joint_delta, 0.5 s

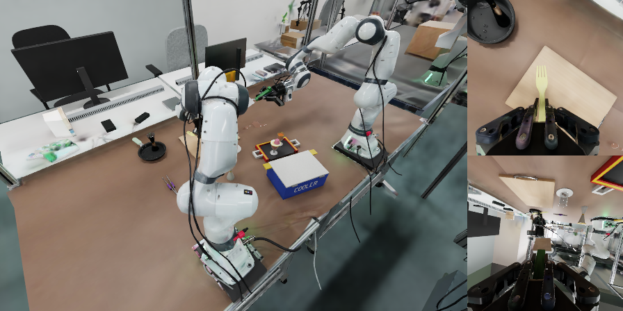R joints -12 12 29 -137 108 112 18, 482 -145 269, 17 98 -6, -97 16 -15, 20. L joints -42 32 16 -106 -14 143 -49, 600 219 90, 12 -1 -99, 50 -86 7, 15. Camera -352 753 964, 55 -46 -70, -64 -77 0

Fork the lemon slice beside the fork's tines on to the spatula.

R485516496509511475562480 L494551513537483496425486
